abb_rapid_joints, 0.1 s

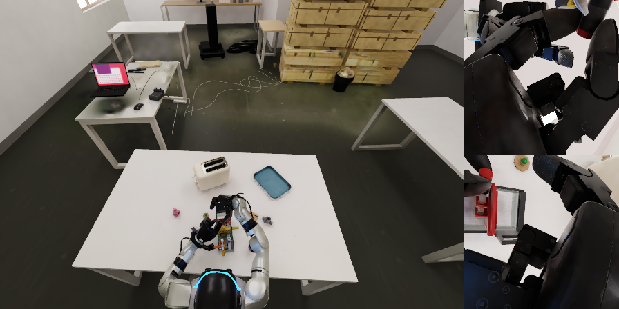R joints -67 -20 38 29 -1 29 52, 336 40 187, -54 42 -72, 73 66 -16, 88, tips -2 31 132, -4 134 128, -40 44 61. L joints -5 29 -29 -5 98 2 42, 333 54 113, 90 -21 -39, -6 81 -58, 14, tips -1 -77 129, -1 -95 131, -41 -42 56. Camera -64 -54 1088, 67 3 -74, 4 -100 0
T_ROB_R: MoveAbsJ [-67.1,-20.5,38.3,28.5,-0.8,29.0,51.6], vmax, fine, tool0;
T_ROB_R: g_MoveTo 88.0;
T_ROB_R: Set_thumb [-2.4,30.8,131.6];
T_ROB_R: Set_index [-4.4,134.3,127.7];
T_ROB_R: Set_middle [-40.1,44.5,60.9];
T_ROB_L: MoveAbsJ [-5.5,28.7,-29.4,-4.5,98.4,2.0,42.0], vmax, fine, tool0;
T_ROB_L: g_MoveTo 13.8;
T_ROB_L: Set_thumb [-1.3,-76.6,128.8];
T_ROB_L: Set_index [-1.3,-94.9,131.1];
T_ROB_L: Set_middle [-40.8,-41.9,55.8];

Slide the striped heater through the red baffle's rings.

T_ROB_R: g_MoveTo 93.9;
T_ROB_R: Set_thumb [-2.3,31.5,131.8];
T_ROB_R: Set_index [-4.4,134.1,127.7];
T_ROB_L: MoveAbsJ [-6.7,29.2,-33.8,-2.1,97.1,6.5,43.4], vmax, fine, tool0;
T_ROB_L: g_MoveTo 0.0;
T_ROB_L: Set_index [-1.3,-95.2,131.1];
